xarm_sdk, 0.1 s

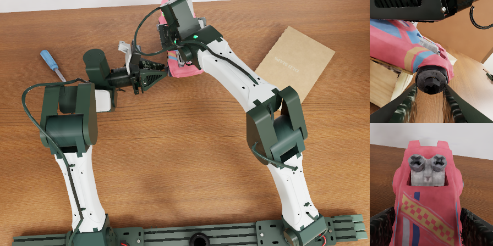R 557 21 149, 71 9 -70, 13 -99 1, 80. L 461 83 95, 15 -99 -3, -91 -15 39, 34. Camera 16 28 886, 33 -1 -94, -5 -100 -1
right.set_servo_cartesian([556.5, 20.5, 149.4, 179.3, -45.8, 8.1])
right.set_gripper_position(726)
left.set_servo_cartesian([460.8, 83.2, 94.8, 93.7, -66.7, 5.2])
left.set_gripper_position(306)

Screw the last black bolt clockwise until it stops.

right.set_servo_cartesian([554.5, 22.7, 137.6, 179.0, -44.4, 8.7])
right.set_gripper_position(677)
left.set_servo_cartesian([464.6, 89.2, 97.1, 91.5, -32.5, 8.2])
